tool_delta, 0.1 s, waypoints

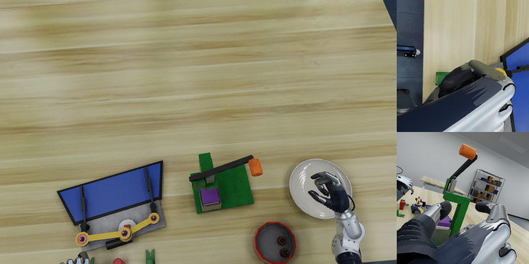R 271 809 231, -95 -27 13, 22 -32 92, 28, tips 12 74 136, 13 115 135, -1 78 86, -15 79 84, -29 84 78. L -345 956 53, -33 89 32, -10 -37 92, 33, tips -6 76 134, -9 123 133, 4 82 83, 18 84 81, 32 88 73. Camera 1030, -2 90 43, 100 2 0

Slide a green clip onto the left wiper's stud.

R500500500499500500502t500501500 L500482510511492509504t500500500i500500500
